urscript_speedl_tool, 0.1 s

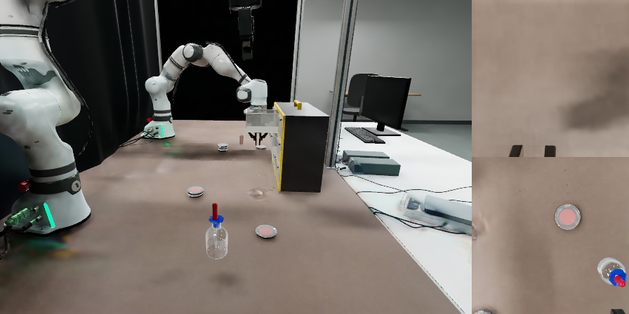R 30 -20 699, 8 100 3, -9 3 -100, 88. L 130 413 1474, 1 100 1, -100 1 7, 16. Camera 462, 0 32 95, 100 -1 0

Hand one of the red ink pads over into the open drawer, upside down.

speedl(in_tool([0.000, 0.000, 0.000, 0.00, 0.00, 0.00]), a=5) # right
rq_move(0) # right
speedl(in_tool([-0.102, -0.030, -0.067, -0.04, -0.02, 0.07]), a=5) # left
rq_move(90) # left
